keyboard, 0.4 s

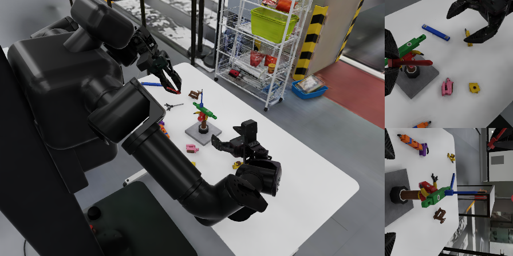R 126 785 821, -45 23 86, 89 0 46, 94. L -52 658 912, 51 85 -12, -86 52 1, 11. Camera 924, 1 69 73, 100 -1 0

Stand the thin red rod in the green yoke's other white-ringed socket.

L> d63 f6 w4 k25 q16 j7 x11
